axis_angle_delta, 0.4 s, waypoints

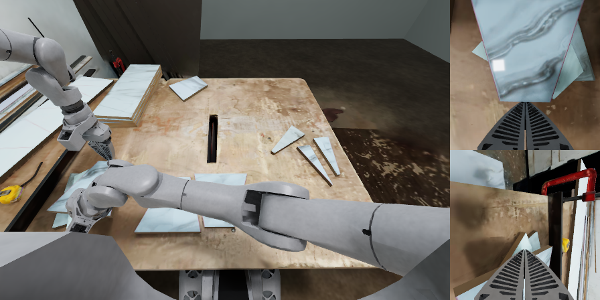R 113 491 65, 7 71 -71, 5 70 71, 0. L 342 479 67, -2 -1 -100, 8 100 -1, 0. Base. Head 0 48. Camera -107 24 635, 66 0 -75, 0 -100 0

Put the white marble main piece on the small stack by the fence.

right position: 1.6 -0.4 -0.1; rotation: -0.26 -0.53 -0.81 1.8
left position: -1.8 0.5 -0.4; rotation: 0.35 0.93 0.15 2.5
base: 0.0 0.0 0.0
